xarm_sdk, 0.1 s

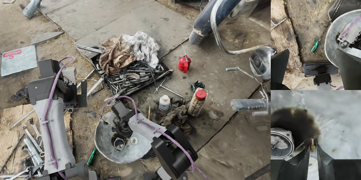R 231 11 -9, 14 32 -94, 89 -46 -2, 13. L 282 201 253, 46 -2 -89, -3 -100 1, 87. Camera -87 -28 852, 57 -4 -82, -10 -99 -2
right.set_servo_cartesian([231.4, 10.7, -9.0, -178.8, -20.5, 62.3])
right.set_gripper_position(131)
left.set_servo_cartesian([282.3, 201.4, 253.4, 179.6, -27.7, -1.4])
left.set_gripper_position(850)

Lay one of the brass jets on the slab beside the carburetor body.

right.set_servo_cartesian([231.8, 11.0, -9.0, -178.8, -20.6, 62.3])
right.set_gripper_position(129)
left.set_servo_cartesian([282.4, 201.5, 253.5, 179.6, -27.7, -1.4])
